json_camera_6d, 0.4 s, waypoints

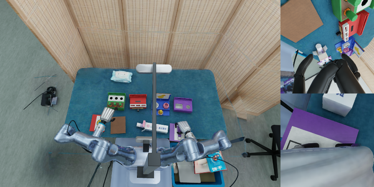R 307 304 1368, -50 47 73, -21 -88 42, 33, tips -8 96 116, -25 122 142, -25 80 84, -39 82 69, -57 80 62. L -193 162 1267, 67 21 71, 27 -96 2, 62, tips 32 84 127, 56 135 144, 46 80 85, 53 84 62, 67 80 48. Camera 1366, 0 -47 -88
{"right": {"position": [0.307, 0.304, 1.368], "rotation": [-0.843, -0.056, -0.535, -0.209, -0.883, 0.421], "gripper": 0.033, "thumb": [-0.008, 0.096, 0.116], "index": [-0.025, 0.122, 0.142], "middle": [-0.025, 0.080, 0.084], "ring": [-0.039, 0.082, 0.069], "little": [-0.057, 0.080, 0.062]}, "left": {"position": [-0.193, 0.162, 1.267], "rotation": [-0.691, -0.177, 0.701, 0.270, -0.962, 0.024], "gripper": 0.062, "thumb": [0.032, 0.084, 0.127], "index": [0.056, 0.135, 0.144], "middle": [0.046, 0.080, 0.085], "ring": [0.053, 0.084, 0.062], "little": [0.067, 0.080, 0.048]}}

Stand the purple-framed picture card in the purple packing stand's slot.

{"right": {"position": [0.307, 0.328, 1.364], "rotation": [-0.845, -0.066, -0.531, -0.217, -0.865, 0.453], "gripper": 0.039, "thumb": [-0.008, 0.096, 0.115], "index": [-0.025, 0.121, 0.141], "middle": [-0.025, 0.080, 0.084], "ring": [-0.039, 0.082, 0.069], "little": [-0.057, 0.080, 0.062]}, "left": {"position": [-0.193, 0.161, 1.267], "rotation": [-0.690, -0.176, 0.702, 0.270, -0.963, 0.024], "gripper": 0.067, "thumb": [0.032, 0.085, 0.126], "index": [0.057, 0.134, 0.144], "middle": [0.046, 0.080, 0.085], "ring": [0.053, 0.084, 0.062], "little": [0.067, 0.080, 0.048]}}
